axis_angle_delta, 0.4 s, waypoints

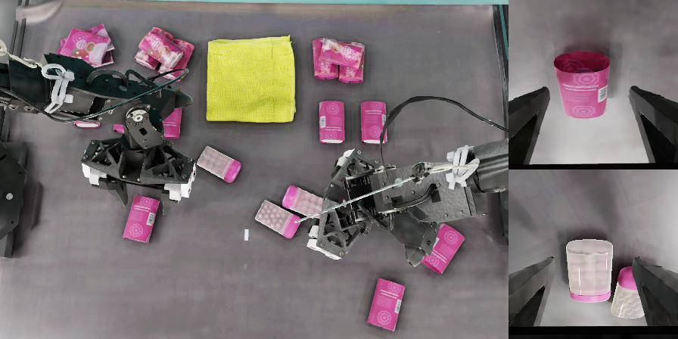R -7 -98 33, 9 23 -97, -93 38 0, 54. L -4 179 36, -36 7 -93, -18 -98 0, 57. Camera -169 6 806, 28 1 -96, 2 -100 0

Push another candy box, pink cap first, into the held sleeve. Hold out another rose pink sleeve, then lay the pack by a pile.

right position: 0.5 0.5 -2.0; rotation: 0.31 -0.05 -0.95 0.3; gripper: 5.4
left position: -0.8 0.6 -2.0; rotation: 0.40 0.32 -0.86 0.8; gripper: 5.7
